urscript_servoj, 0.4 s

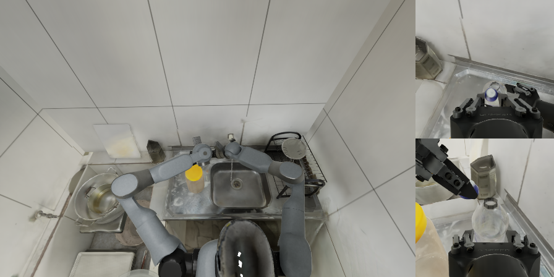R joints 30 76 -82 67 89 -16 -24, 634 173 142, 25 78 -57, 95 -31 0, 62. L joints 129 50 -101 -101 -163 10 -79, 599 173 247, 59 18 -79, 28 -96 -1, 26. Camera -55 77 1184, 63 2 -77, 0 -100 -2
servoj([0.5170, 1.3261, -1.4319, 1.1712, 1.5509, -0.2879, -0.4198]) # right
rq_move(101) # right
servoj([2.2485, 0.8699, -1.7617, -1.7689, -2.8440, 0.1702, -1.3746]) # left
rq_move(190) # left

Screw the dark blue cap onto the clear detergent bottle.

servoj([0.5112, 1.2919, -1.3991, 1.2945, 1.6337, -0.3339, -0.1844]) # right
rq_move(139) # right
servoj([2.2442, 0.8699, -1.7622, -1.7720, -2.8435, 0.1664, -1.3707]) # left
rq_move(218) # left
